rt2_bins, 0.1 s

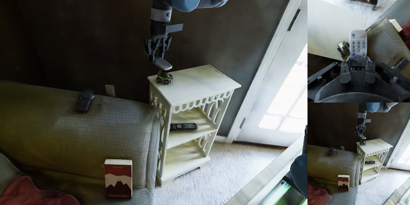R 651 92 143, 4 4 -100, -14 99 3, 44. Camera 71 501 441, 65 -45 -61, -55 -84 4

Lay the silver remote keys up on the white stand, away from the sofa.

0 122 102 119 127 128 124 244
